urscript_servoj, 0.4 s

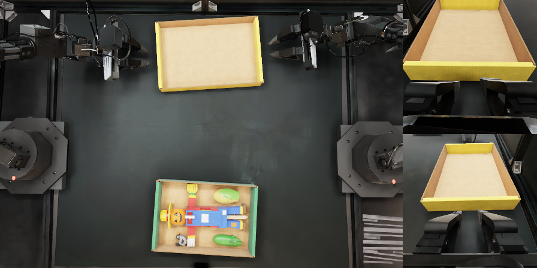R joints -75 22 37 -98 -58 37, 301 -194 38, -6 87 -49, 100 6 -2, 25. L joints 64 17 45 79 -48 -31, 274 163 38, 6 -86 -50, -100 -8 1, 24. Camera 1 3 847, 7 0 -100, 1 -100 0
servoj([-1.3076, 0.3774, 0.6404, -1.7055, -1.0142, 0.6437]) # right
rq_move(159) # right
servoj([1.1204, 0.2981, 0.7870, 1.3829, -0.8427, -0.5347]) # left
rq_move(163) # left

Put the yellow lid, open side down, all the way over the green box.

servoj([-1.2535, 0.4201, 0.6251, -1.6511, -0.9856, 0.6035]) # right
rq_move(165) # right
servoj([1.0703, 0.3615, 0.7498, 1.3179, -0.8305, -0.4938]) # left
rq_move(166) # left
